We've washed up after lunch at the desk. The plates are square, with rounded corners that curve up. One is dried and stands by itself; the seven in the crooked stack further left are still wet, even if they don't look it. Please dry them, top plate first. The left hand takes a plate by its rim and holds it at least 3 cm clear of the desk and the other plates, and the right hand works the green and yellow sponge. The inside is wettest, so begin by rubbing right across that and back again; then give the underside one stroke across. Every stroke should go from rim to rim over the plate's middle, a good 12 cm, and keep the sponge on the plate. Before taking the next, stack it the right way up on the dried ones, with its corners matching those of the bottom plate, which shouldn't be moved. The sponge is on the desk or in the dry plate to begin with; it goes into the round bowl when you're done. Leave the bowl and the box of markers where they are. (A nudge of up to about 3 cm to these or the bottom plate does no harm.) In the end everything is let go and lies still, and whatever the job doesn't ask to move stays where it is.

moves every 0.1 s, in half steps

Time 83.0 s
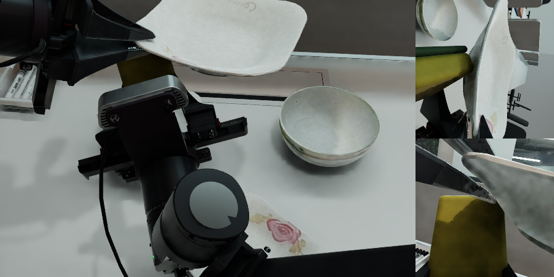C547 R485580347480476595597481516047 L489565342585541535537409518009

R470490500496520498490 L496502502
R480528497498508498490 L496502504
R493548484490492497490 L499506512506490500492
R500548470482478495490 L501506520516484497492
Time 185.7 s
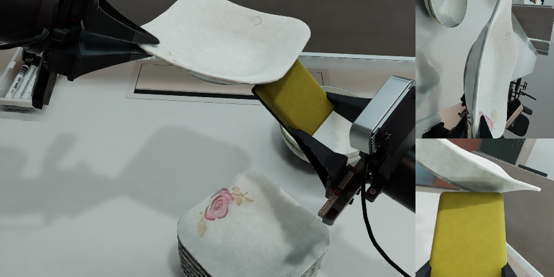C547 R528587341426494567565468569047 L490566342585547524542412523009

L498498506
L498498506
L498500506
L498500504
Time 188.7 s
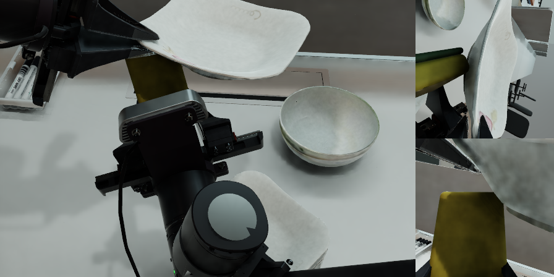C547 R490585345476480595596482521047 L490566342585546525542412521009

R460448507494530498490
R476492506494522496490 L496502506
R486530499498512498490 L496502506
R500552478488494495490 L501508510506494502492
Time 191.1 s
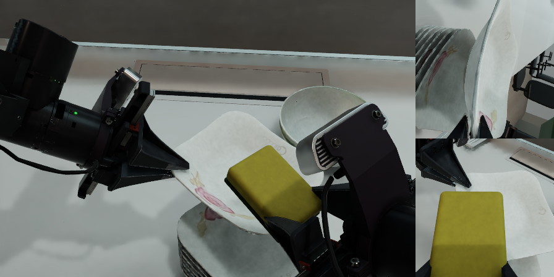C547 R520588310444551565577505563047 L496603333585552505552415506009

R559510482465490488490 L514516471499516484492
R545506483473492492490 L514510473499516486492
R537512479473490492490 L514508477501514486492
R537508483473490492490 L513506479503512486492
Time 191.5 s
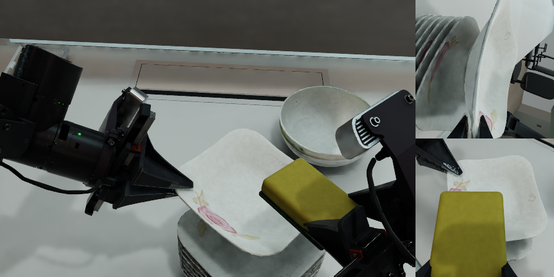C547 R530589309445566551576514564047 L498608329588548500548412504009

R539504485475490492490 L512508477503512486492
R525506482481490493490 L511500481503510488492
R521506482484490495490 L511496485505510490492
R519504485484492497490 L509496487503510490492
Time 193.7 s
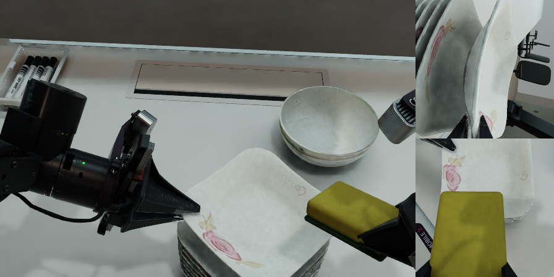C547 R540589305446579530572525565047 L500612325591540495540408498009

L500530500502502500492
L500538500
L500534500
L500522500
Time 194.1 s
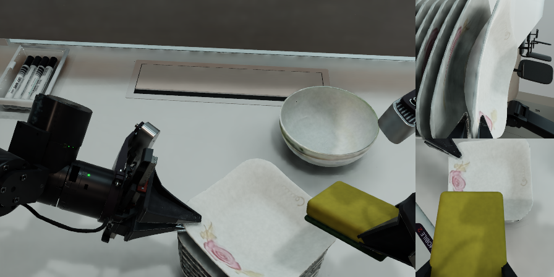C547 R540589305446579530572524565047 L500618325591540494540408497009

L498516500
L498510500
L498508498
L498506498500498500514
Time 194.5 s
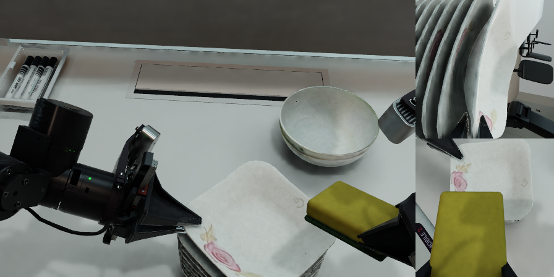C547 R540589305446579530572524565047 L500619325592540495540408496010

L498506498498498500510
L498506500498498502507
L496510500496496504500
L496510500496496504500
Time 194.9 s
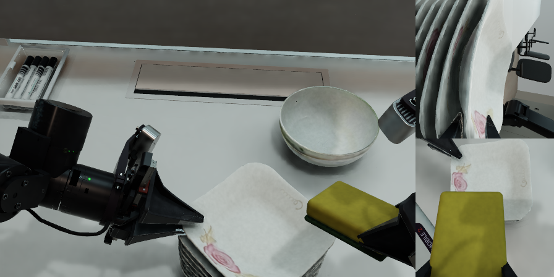C547 R540589305446579530572524565047 L500619325592539494538408496019

L496508500
L494510502
L492512503
L482510503
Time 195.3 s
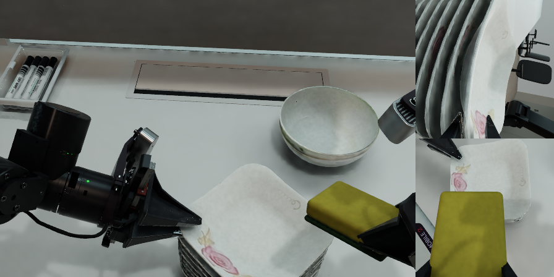C547 R540589305446579530572524565047 L499620325592539495539408497019

L474508502
L460502501
L456498497
L462496495
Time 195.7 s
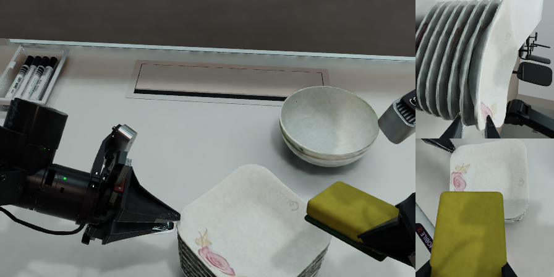C547 R540589305446579530572524565047 L492619326592540496540408497019

L458484495
L450470496
L466476496
L487494493
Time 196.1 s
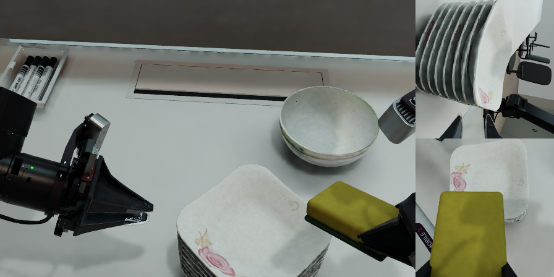C547 R540589305446579530572524565047 L485615326592540497540408497019

L497504492
L500502496
hold
hold
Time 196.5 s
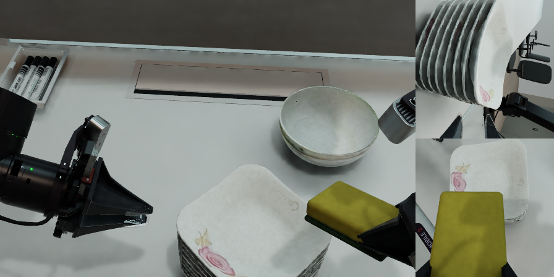C547 R540589305446579530572524565047 L485615326592540496540408497019

R506512528500500498490
R512522555502500496490
R512522551504500496490
R512518553508498493490
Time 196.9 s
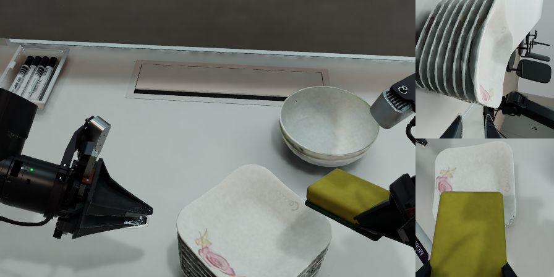C547 R542592313447580530572523565047 L485615325592540495540408497019

R514522563508498493490
R515524567506498494490
R517522567505498492490
R517524571507498491490
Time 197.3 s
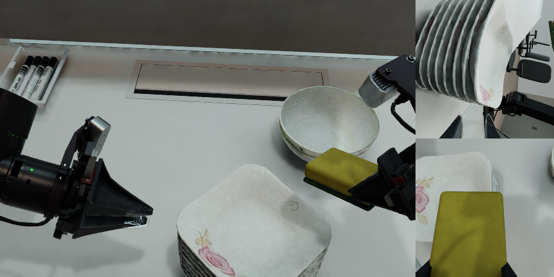C547 R543596323449581530572521567047 L485615325592540495540408497019

R519528573507498489490
R519526573507498489490
R519526575507498489490
R519526575507498489490
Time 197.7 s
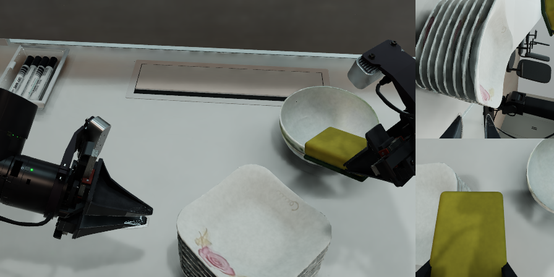C547 R546603338453582531571515568047 L485615325592540495540408497019

R513516549506500494490
R515516547506500494490
R516520559505498492490
R519528575505498490490
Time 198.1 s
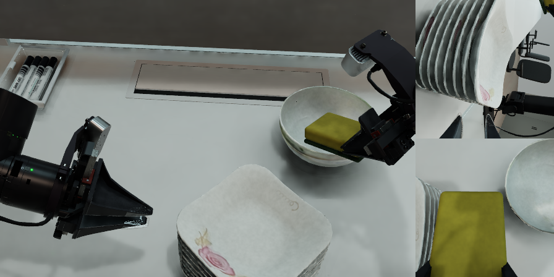C547 R548607349455583532571511569047 L485615325592540495540408497019

R515518547503500492490
R515516547506500494490
R518518559505500492490
R519528571505500490490
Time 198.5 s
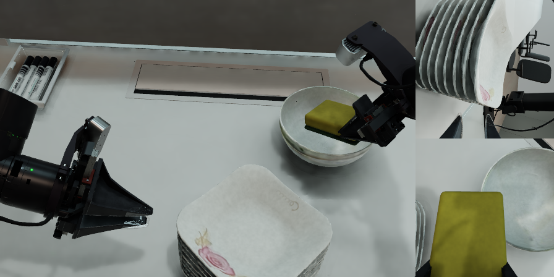C547 R550610358457584533571508570047 L485615325592540495540408497019

R521528571505498490490
R519522565505498492490
R518520557503500492490
R513512539502500494490
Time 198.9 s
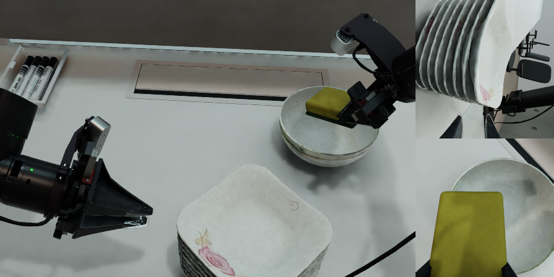C547 R553615371460585535570503571047 L485615325592540495540408497019

R512510529502500494490
R512510523502500494490
R510510523502500494490
R509508519
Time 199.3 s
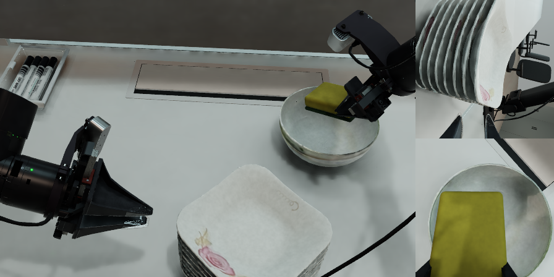C547 R554617376462585535570502572047 L485615325592540495540408497019

R509506515
R509506513
R509506513500500494490
R509506513
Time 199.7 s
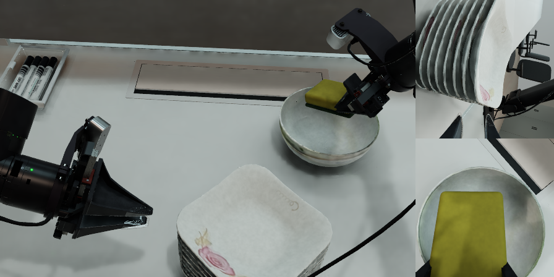C547 R555618379462586535569501572047 L485615325592540495540408497019

R509504509
R506502504
R506500502
R506500500
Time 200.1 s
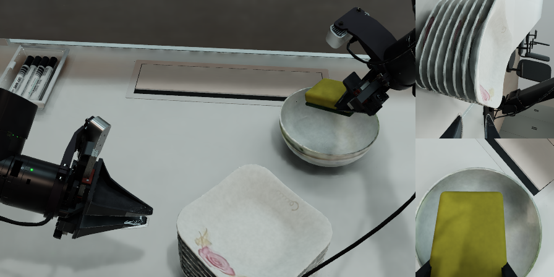C547 R555619380463586535569501572047 L485615325592540495540408497019

R506500500
R506500500
R506500500
hold
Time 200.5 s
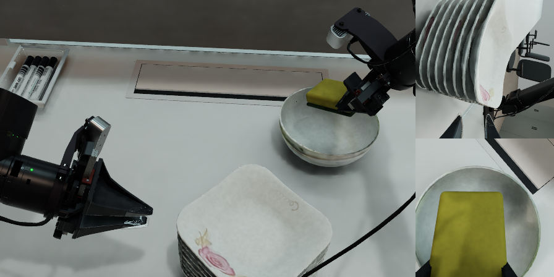C547 R556619380463586535569500572047 L485615325592540495540408497019

hold
hold
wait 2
R500528502
R502558502502502500490
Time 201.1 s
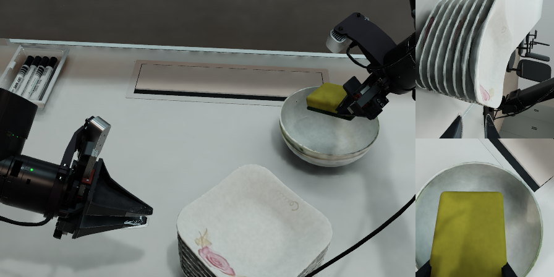C547 R556623379464587534570501572047 L485615325592540495540408497019

R502554504
R499548512506500500490
R495552516508500501490
R495550512
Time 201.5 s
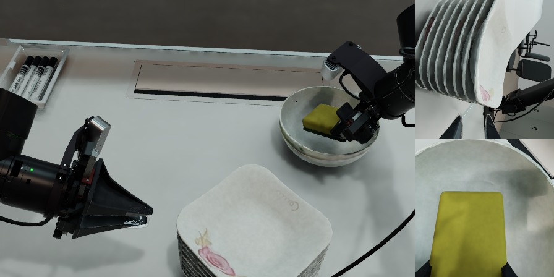C547 R556634380464586535570499572047 L485615325592540495540408497019

R497536510
R497526508
R496516504502500500526
R496510502500500500526
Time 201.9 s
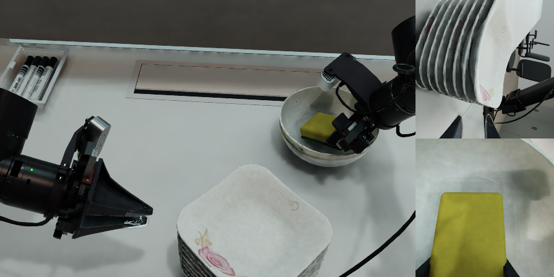C547 R556638381464586536570499572059 L485615325592540495540408497019

R496502502500500500522
R498502502500500500505
hold
R498504500
hold
R504490496
R507476491
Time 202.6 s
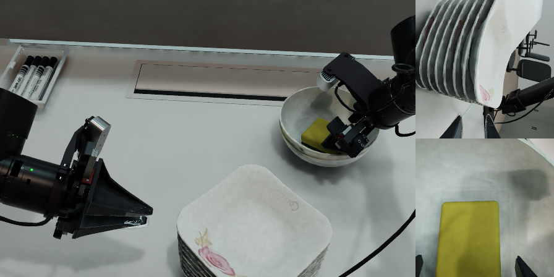C547 R556638381464586536570499572072 L485615325592540495540408497019

R517444483
R521416479
R524390476
R520384473
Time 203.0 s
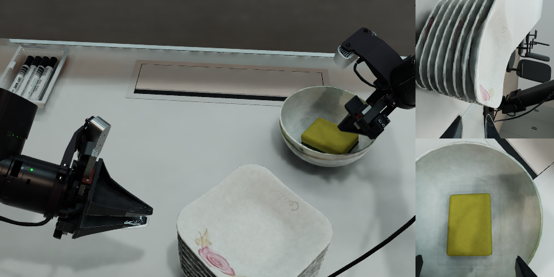C547 R559626378465586537570498571072 L485615325592540495540408497019

R508424475
R499470482
R497498490
R496498494
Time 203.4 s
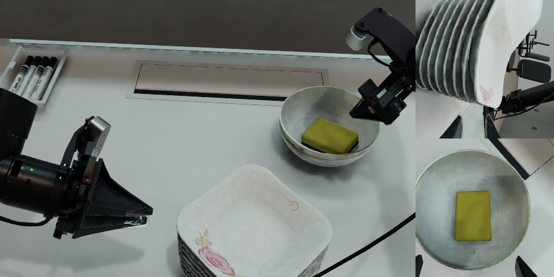C547 R561616376466586537570498571072 L485615325592540495540408497019

R496498496
R496498496
R498498498
hold
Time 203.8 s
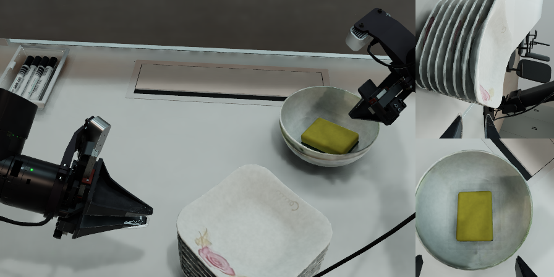C547 R561616376465586536570499571072 L485615325592540495540408497019

hold
hold
hold
hold
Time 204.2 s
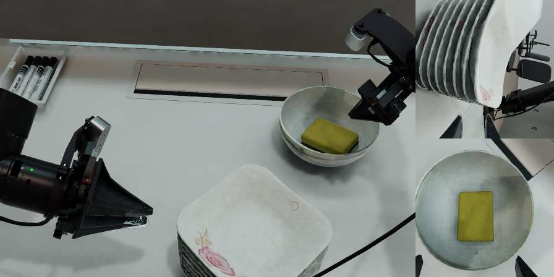C547 R561616376464586536570499572072 L485615325592540495540408497019

hold
hold
hold
hold
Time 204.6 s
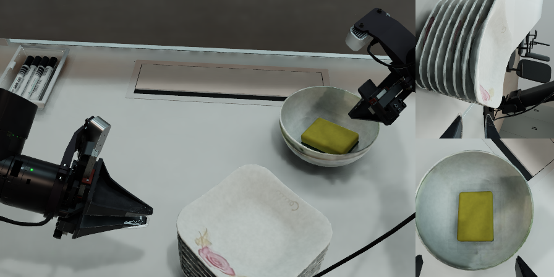C547 R561616376464586536570499572072 L485615325592540495540408497019

hold
hold
hold
hold
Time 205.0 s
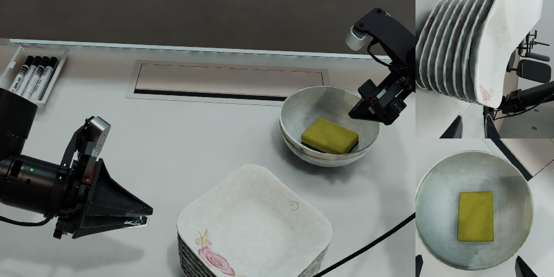C547 R561616376464586536570499572072 L485615325592540495540408497019

done
